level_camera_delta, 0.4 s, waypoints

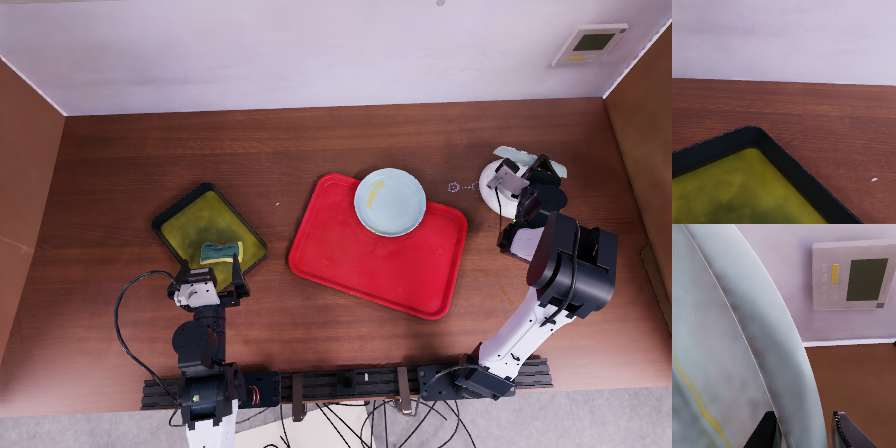R 486 769 466, 39 8 92, 6 -100 7, 17. L -254 725 206, -14 10 99, 99 1 14, 96. Camera 908, 0 93 37, 100 0 0

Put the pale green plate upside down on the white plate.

R473533458484501504513 L500500500500500500500
